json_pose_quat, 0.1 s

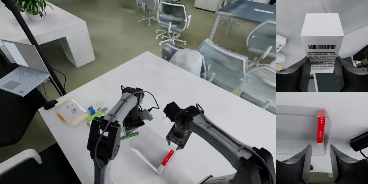R 200 -116 142, 11 -8 -99, -64 -77 0, 36. L 302 123 131, -13 3 -99, -94 -32 11, 43. Camera -96 73 837, 70 -2 -72, -4 -100 -1
{"right": {"position": [0.200, -0.116, 0.142], "rotation": [0.021, 0.939, -0.337, 0.066], "gripper": 0.036}, "left": {"position": [0.302, 0.123, 0.131], "rotation": [0.026, 0.809, -0.584, -0.059], "gripper": 0.043}}

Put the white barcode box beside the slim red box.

{"right": {"position": [0.202, -0.135, 0.192], "rotation": [0.013, 0.945, -0.303, 0.120], "gripper": 0.040}, "left": {"position": [0.284, 0.089, 0.159], "rotation": [0.020, 0.847, -0.530, -0.017], "gripper": 0.036}}
